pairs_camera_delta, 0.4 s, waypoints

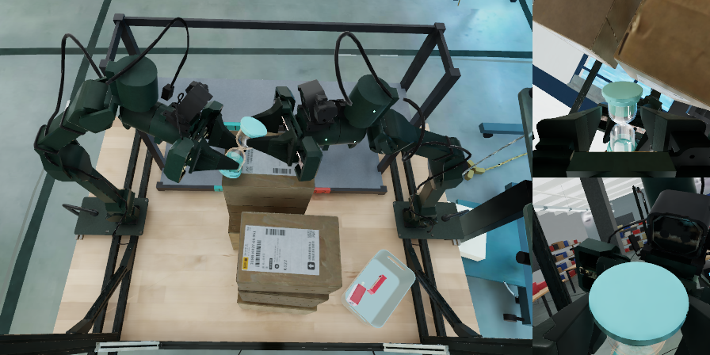R -25 -72 526, -97 8 -24, -22 -72 66, 45. L -52 -37 555, 91 41 9, 18 -58 80, 51. Camera 1028, 3 -43 -90

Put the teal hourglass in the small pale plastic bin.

R: position x=+10 y=-2 z=-6 rotation rx=+0.1 ry=+0.0 rz=+0.2 grip=-24 | L: position x=-10 y=-4 z=-6 rotation rx=+0.0 ry=+0.1 rz=-0.1 grip=+1
